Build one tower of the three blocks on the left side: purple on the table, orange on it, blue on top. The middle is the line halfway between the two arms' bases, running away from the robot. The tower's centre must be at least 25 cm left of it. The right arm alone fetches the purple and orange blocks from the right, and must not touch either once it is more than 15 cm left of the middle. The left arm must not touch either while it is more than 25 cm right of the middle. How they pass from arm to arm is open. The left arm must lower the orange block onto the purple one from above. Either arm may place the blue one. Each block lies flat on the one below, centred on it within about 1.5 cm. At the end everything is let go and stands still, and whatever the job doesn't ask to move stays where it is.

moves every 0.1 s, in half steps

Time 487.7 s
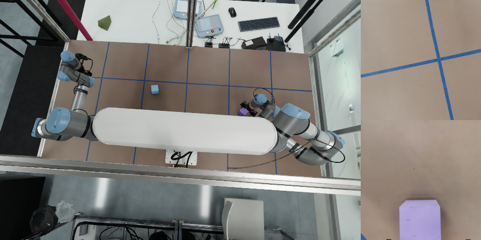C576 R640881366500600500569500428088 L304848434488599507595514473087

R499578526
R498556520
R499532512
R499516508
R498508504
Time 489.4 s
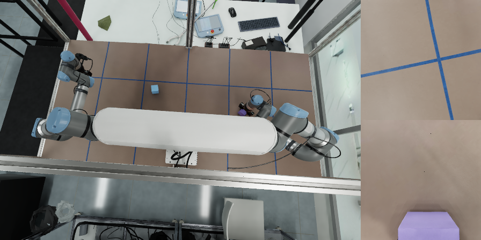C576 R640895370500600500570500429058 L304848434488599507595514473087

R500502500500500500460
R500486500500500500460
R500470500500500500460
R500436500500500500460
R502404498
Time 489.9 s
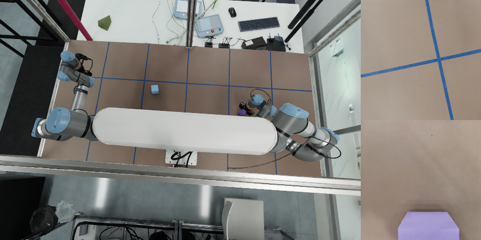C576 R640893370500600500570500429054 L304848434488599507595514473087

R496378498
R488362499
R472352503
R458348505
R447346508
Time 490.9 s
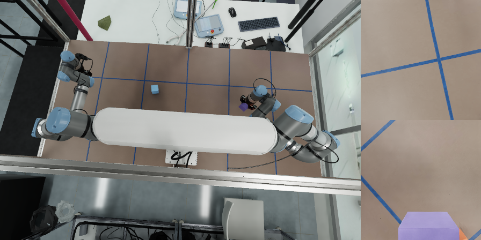C576 R630856371500600500570500429054 L304848434488599507595514473087

R496486498
R498492500
R500496500
hold
hold
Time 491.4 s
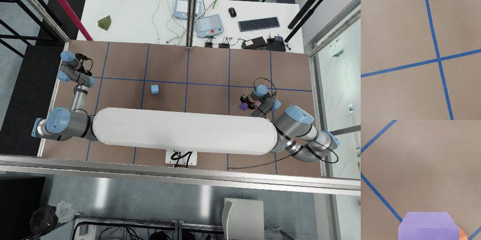C576 R630855371500600500570500429054 L304848434488599507595514473087

hold
R495508505
R476524521500494500490
R447548545500484500490
R408576569500474498490
R360602591500464498490
R311622605500456496490
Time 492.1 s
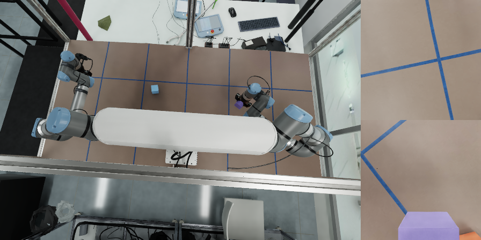C576 R623861377500600500575500434054 L304848434488599507595514473087

R339600584500464498490
R297604585498458498490
R256604579498454498490
R296582560498462498490
R251584554500458500490
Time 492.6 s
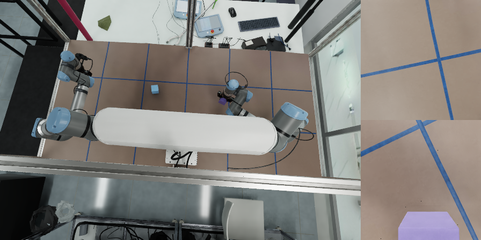C576 R593877391501600500588499452054 L304848434488599507595514473087

R311558535500468500490
R266558528500462500490
R226552514500458500490
R271540507500466500490
R242532496500462500490
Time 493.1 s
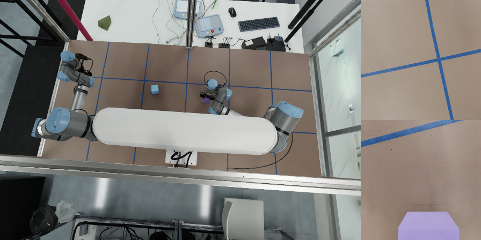C576 R555886396501600500596499471054 L304848435488599507595514473087

R236520483500462502490
R292514482500470502490
R294506474498472502490
R319500471498476502490
R352498473500480500490
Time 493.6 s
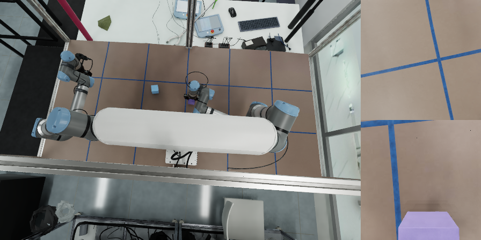C576 R523888394500600500599500487054 L304848435488599507595514473087

R395496478500486500490
R436498485500490500490
R465500490
R481502494
R491502495
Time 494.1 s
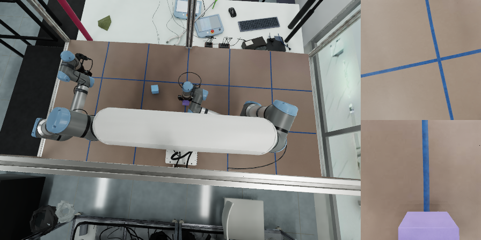C576 R513887392500600500600500492054 L304848435488599507595514473087

R496502496
R498502496
hold
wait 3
R500512500
R500524502
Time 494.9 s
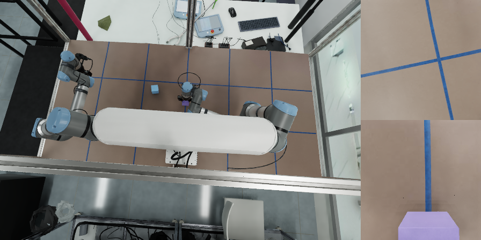C576 R512888392500600500600500493054 L304848435488599507595514473087

R500528502
R500532502
R502536500
R502530500
R502526500
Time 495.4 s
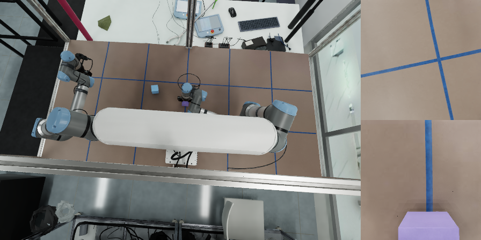C576 R512892392500600500600500493054 L304848435488599507595514473087

R502518500500502500533
R502514500500502500533
R502508500500500500533
R504506500500500500533
R504488500500500500531
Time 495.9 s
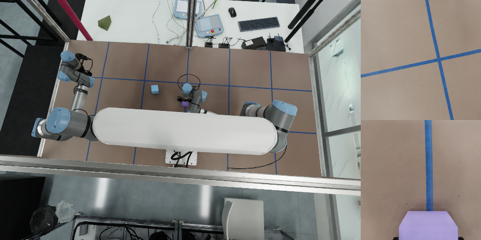C576 R512894392500600500600500492079 L304848435488599507595514473087

R504472500500500500515
R502436500
R502404502
R516376498
R525356493
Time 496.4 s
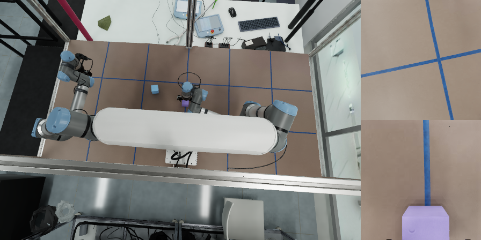C576 R512887391500600500600500492087 L304848435488599507595514473087

R539346485
R550342480
R561342475
R565342474
R569342472
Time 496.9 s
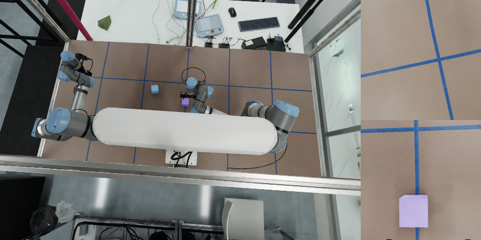C576 R518864388500600500600500492087 L304848435488599507595514473087

R569342472
R571340471
R569340472
R554378478
R534414484
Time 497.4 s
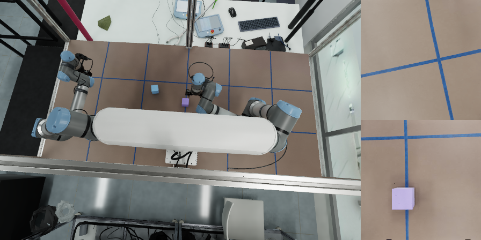C576 R529839384500600500600500492087 L304848435488599507595514473087

R521450491
R510474497
R504486500
R502492502
R500494502
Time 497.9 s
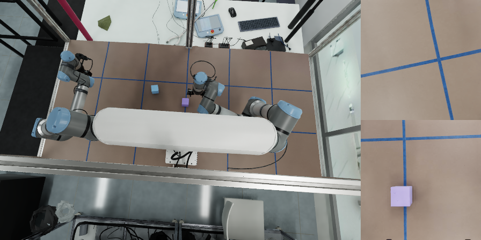C576 R531835383500600500600500492087 L304848435488599507595514473087

hold
hold
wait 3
R504508500
R516526496500502500500
R534552494500506500500
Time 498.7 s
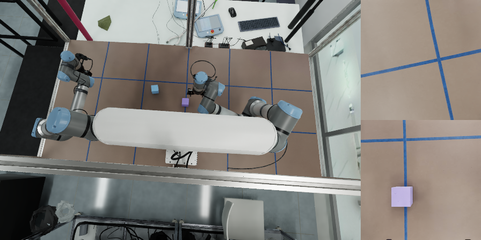C576 R531835383500600500600500492087 L304848435488599507595514473087

R559584487500508498500
R584614478500512500500
R611638469500514500500
R638656457500518500500
R662666442500520500500
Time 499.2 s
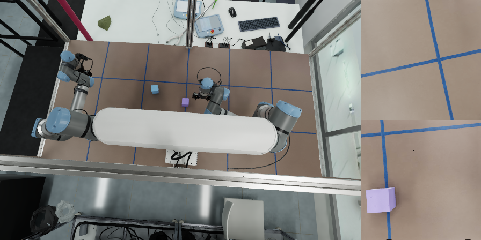C576 R544852380500600500599500486087 L304848435488599507595514473087

R687666429500522498500
R650626440500518498500
R665618428500518498500
R678608419500520500500
R702602404500522500500
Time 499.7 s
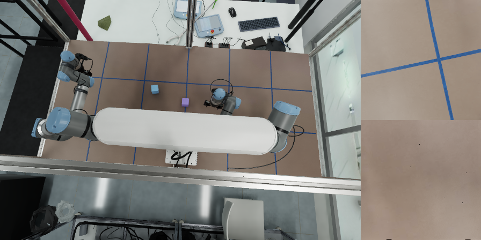C576 R566871372500600500597500476087 L304848435488599507595514473087

R721590391500524500500
R675562411500520500500
R676546407500520500500
R674528405500520500500
R679516400500520500500
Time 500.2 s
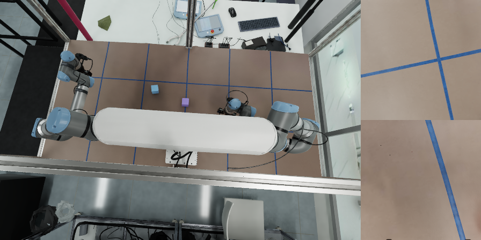C576 R598882357500600500594500465087 L304848435488599507595514473087

R678502400500520500500
R664490406500518500500
R643482417500516500500
R615480432500512500500
R585482450500510500500
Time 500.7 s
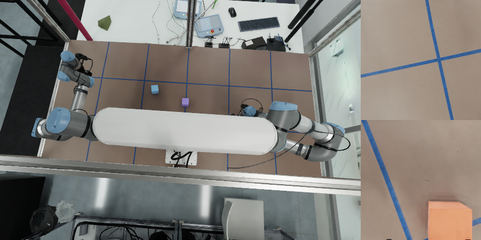C576 R621882344500600500590500456087 L304848435488599507595514473087

R555486467500506500500
R532492480
R517496490
R507498495
R504498496
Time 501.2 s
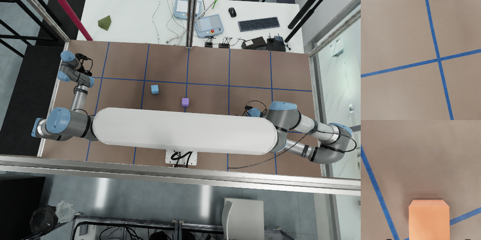C576 R626880341500600500589500455087 L304848435488599507595514473087

R502498498
hold
hold
L509502505
L532508518
L571516540498498502500
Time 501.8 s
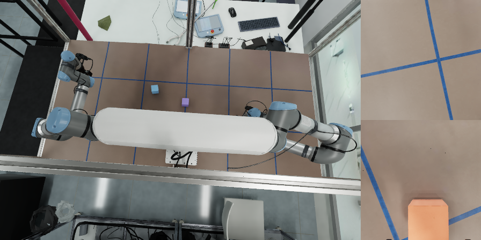C576 R626880340500600500589500455087 L305848435488599507595514473087

L624528564498498504500
L681542585497496506500
L741558594497494508500
L704550576499496506500
L750562571499496506500
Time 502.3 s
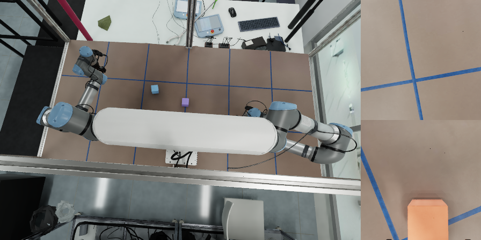C576 R626880340500600500589500455087 L331854447485599506595516474087

L689548548
L751564541500496504500
L695550527
L768566517502494500500
L711552509
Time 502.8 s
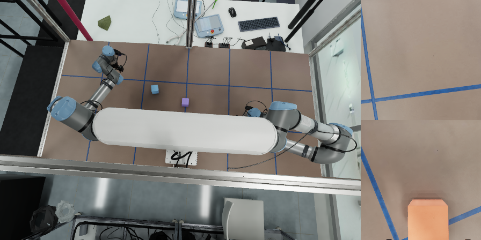C576 R626880340500600500589500455087 L360861453483598506595518476087

L787568490502494498500
L724552488
L799568460502494496500
L733552462
L806562429499494494500
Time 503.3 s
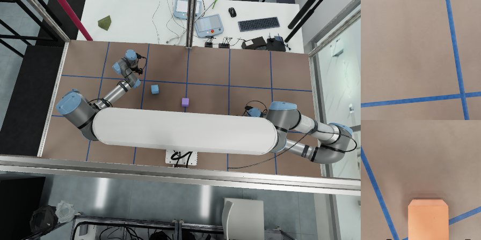C576 R626880341500600500589500455087 L403871450485599506596516479087

L736548438500494496500
L802554400499492492500
L732540416499494494500
L789542375499492490500
L720530399499494492500
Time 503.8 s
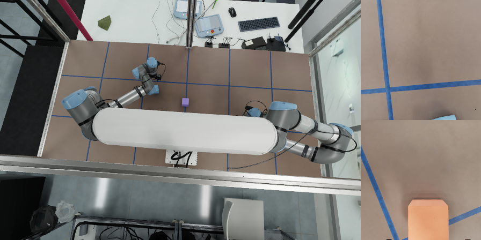C576 R626880341500600500589500455087 L438878439487599505597513482087

L769530357499492490500
L704520387499494492500
L744518348497490488500
L683512382497492490500
L712506350497490488500
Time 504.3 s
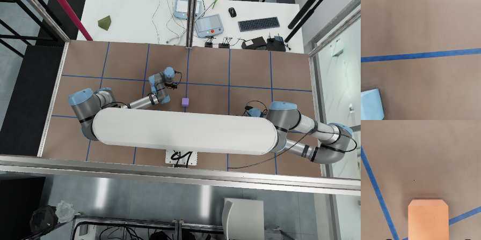C576 R626880341500600500589500455087 L474882420492600504599508486087

L722500331495490489500
L677498360495492491500
L674492354495492491500
L647490368495492491500
L618490391495494493500
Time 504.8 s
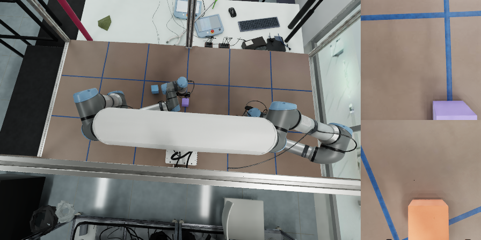C576 R626880341500600500589500455087 L504881397498600501600502490087

L581492422497496494500
L551494452
L527496475
L513498488
L507500493
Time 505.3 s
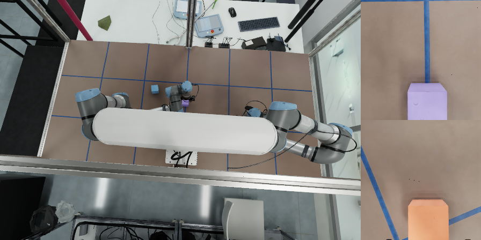C576 R626880341500600500589500455087 L511880390500600500600500492087

L504500498
hold
hold
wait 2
R504522504
R509564511
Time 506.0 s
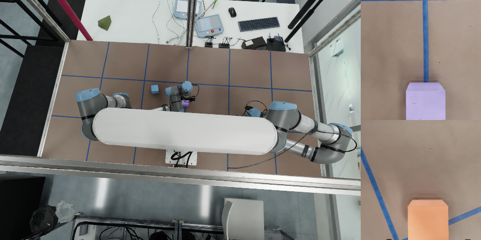C576 R626880341500600500589500455087 L512880389500600500600500492087

R512584517
R508574515
R505554511
R501530506
R498516502
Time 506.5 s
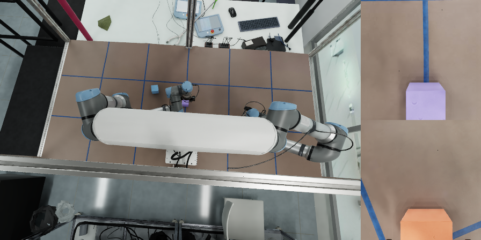C576 R628890342500600500589500455087 L512880389500600500600500492087

R498508502
R498504500
hold
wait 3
L496522504
L491562513500496500500
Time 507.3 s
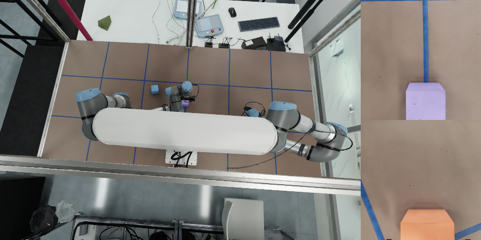C576 R627891342500600500589500455087 L512881389500600500600500492087

L488584518
L490574515
L491554509
L495532505
L498518500
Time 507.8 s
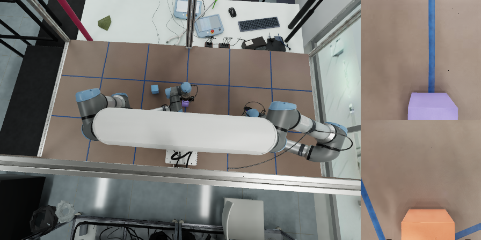C576 R627891343500600500589500455087 L511890392500600500600500493087

L500510498
L500506496
L500504496
hold
hold
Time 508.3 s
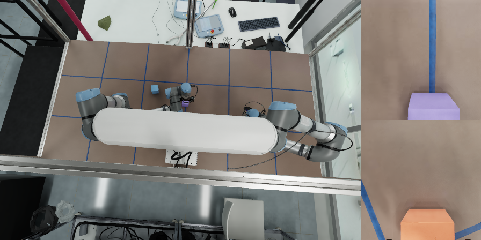C576 R627891342500600500589500455087 L510891392500600500600500493087

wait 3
R500512500 L500510500
R500524500 L500522500
R500528500 L502526500
R496526500500500500460 L500526502500500500460
R496522500500500500460 L500522502500500500460
R496516500500500500460 L500516502500500500460
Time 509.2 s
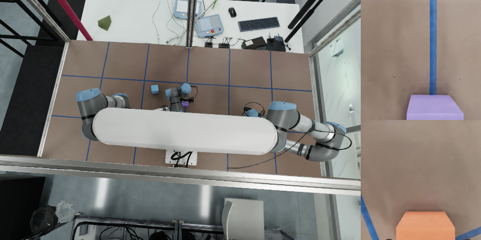C576 R628894342501600500589500454082 L510894391500600500600500493082

R496510500 L500510500
R496506500500498502460 L500506500500500500460
R496504500500498502460 L500502500500500500460
R496486500500498502460 L500492500500500500460
R496470500500500502460 L500484500500500500460
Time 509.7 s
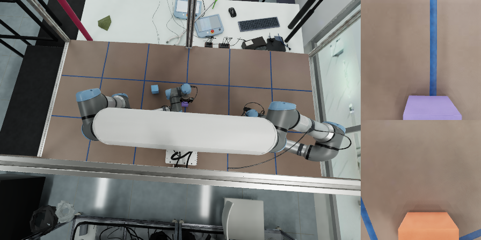C576 R628895342500600500589500455055 L510895391500600500600500493054

R483436506500500500460 L496462498500500500460
R473404513 L492442499
R460378519 L482424498
R450360522 L472414499
R445350525 L465408496
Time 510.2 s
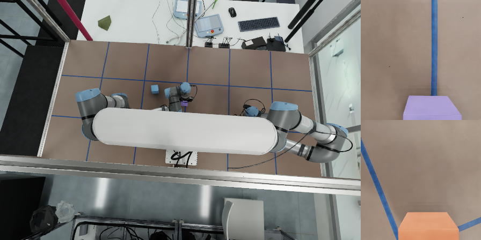C576 R624883344500600500589500455055 L509888391500600500600500493054

R441344525 L461406495
R437342528 L459404495
R435342528 L457404495
R435340528 L457404495
R435340526 L457404495
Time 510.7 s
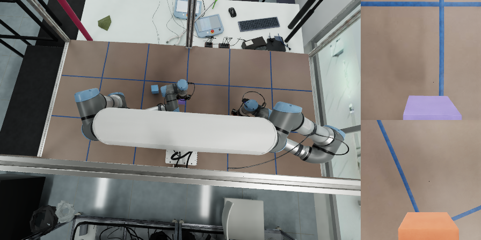C576 R613858349500600500589500455055 L503873390500600500600500493054

R452378520 L465426496
R467416512 L475448497
R483450506 L486468500
R492474503 L492482501
R496486500 L496490500
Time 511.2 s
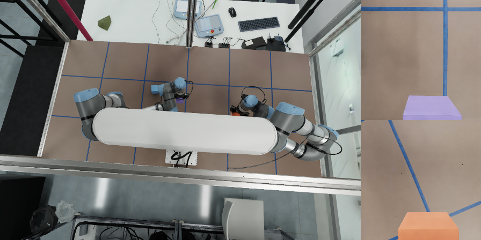C576 R609846351500600500589500455055 L499866389500600500600500493054

R498492500 L498494500
R500496500
hold
hold
hold
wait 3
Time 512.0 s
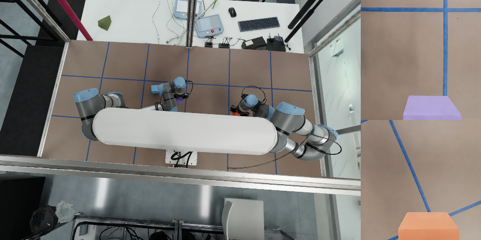C576 R608845351500600500589500455055 L499865389500600500600500493054

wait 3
L492508499
L461526497
L419554494
L366580488
L316598479
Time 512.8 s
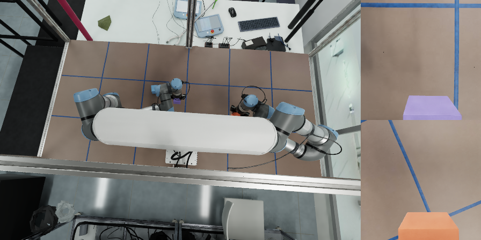C576 R609845351500600500589500455055 L491871389500600500600500493054

L275606468
L313580472
L296572464
L287558457500502500490
L275548450
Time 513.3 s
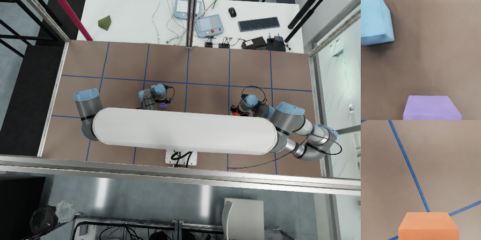C576 R609845351500600500589500455055 L463883385500600500600500493054

L278536446
L305522449
L350510457
L402502471
L444498483
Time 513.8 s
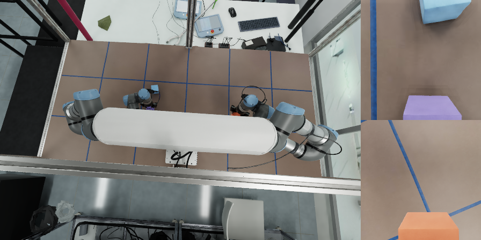C576 R609845351500600500589500455055 L433888378500600500600500493054

L471498491
L487498495
L496498498
hold
L504498502
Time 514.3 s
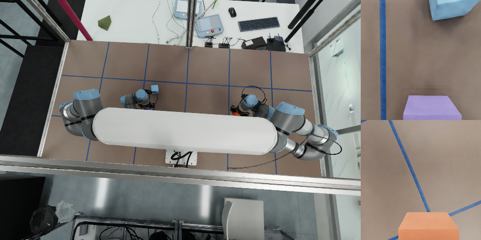C576 R608845351500600500589500455055 L430888377500600500600500493054

L504500502
L504500502
L504500502
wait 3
R495508505
R480528520500496500490
